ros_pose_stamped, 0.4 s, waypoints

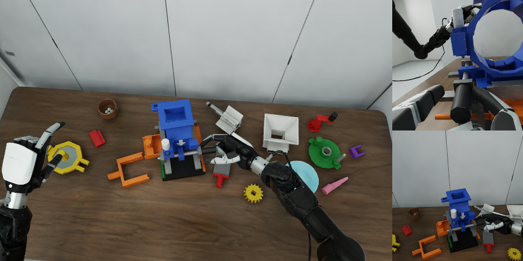R 455 -52 139, -38 93 1, 92 37 -14, 36, tips -6 128 181, -7 182 178, -16 123 108, -30 128 112, -51 130 118. L 405 319 247, 66 -47 -59, 54 -26 80, 93, tips 55 103 169, 52 219 160, 39 129 100, 54 131 101, 76 130 103. Camera 102 -56 1005, 44 4 -90, 8 -100 0
right_pose: {position: {x: 0.4549, y: -0.0518, z: 0.1393}, orientation: {x: -0.433, y: -0.555, z: -0.355, w: 0.615}}
right_gripper: {position: 0.0362}
right_thumb: {thumb_x: -0.0055, thumb_y: 0.1282, thumb_z: 0.1814}
right_index: {index_x: -0.0067, index_y: 0.1824, index_z: 0.1777}
right_middle: {middle_x: -0.0162, middle_y: 0.1228, middle_z: 0.1084}
right_ring: {ring_x: -0.0298, ring_y: 0.1283, ring_z: 0.1121}
right_little: {little_x: -0.0510, little_y: 0.1299, little_z: 0.1181}
left_pose: {position: {x: 0.4047, y: 0.3186, z: 0.2468}, orientation: {x: 0.771, y: 0.449, z: 0.186, w: 0.413}}
left_gripper: {position: 0.0927}
left_thumb: {thumb_x: 0.0554, thumb_y: 0.1029, thumb_z: 0.1694}
left_index: {index_x: 0.0519, index_y: 0.2187, index_z: 0.1595}
left_middle: {middle_x: 0.0394, middle_y: 0.1286, middle_z: 0.1003}
left_ring: {ring_x: 0.0543, ring_y: 0.1308, ring_z: 0.1013}
left_little: {little_x: 0.0760, little_y: 0.1302, little_z: 0.1030}

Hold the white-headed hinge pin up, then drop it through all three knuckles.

right_pose: {position: {x: 0.4667, y: -0.0765, z: 0.1383}, orientation: {x: -0.446, y: -0.549, z: -0.358, w: 0.610}}
right_gripper: {position: 0.0438}
right_thumb: {thumb_x: -0.0052, thumb_y: 0.1289, thumb_z: 0.1813}
right_index: {index_x: -0.0066, index_y: 0.1816, index_z: 0.1775}
right_middle: {middle_x: -0.0162, middle_y: 0.1229, middle_z: 0.1084}
left_pose: {position: {x: 0.4047, y: 0.3185, z: 0.2469}, orientation: {x: 0.771, y: 0.448, z: 0.185, w: 0.413}}
left_gripper: {position: 0.0959}
left_thumb: {thumb_x: 0.0553, thumb_y: 0.1038, thumb_z: 0.1695}
left_index: {index_x: 0.0518, index_y: 0.2181, index_z: 0.1598}
